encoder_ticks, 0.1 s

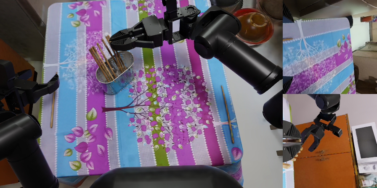R joints -61 -32 66 -76 -61 8 62, 485 60 246, -18 98 -8, 97 17 -17, 7. L joints -1 8 15 -133 -34 71 -64, 469 319 117, 76 -25 -60, -29 -96 4, 94. Camera 151 10 769, 30 -3 -95, -9 -100 0
1353,1689,2795,1183,1349,2141,2757,7,2035,2134,2218,531,1659,2855,1321,94

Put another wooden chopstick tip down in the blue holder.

1354,1691,2796,1187,1350,2139,2759,25,2035,2134,2218,531,1659,2855,1321,94
